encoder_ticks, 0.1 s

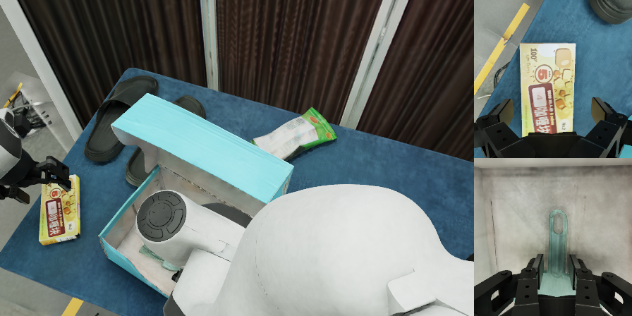R joints 29 28 21 -129 -47 155 142, 341 173 32, 19 -2 -98, -97 11 -20, 28. L joints 7 8 34 -150 -36 151 -9, 314 523 71, 12 -17 -98, 60 -77 20, 85. Camera 109 -9 859, 48 23 -84, 43 -90 0
2377,2362,2286,577,1508,3809,3667,28,2129,2142,2439,342,1643,3765,1942,85

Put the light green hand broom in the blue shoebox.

2352,2310,2327,557,1574,3775,3618,38,2129,2142,2439,342,1643,3765,1942,85
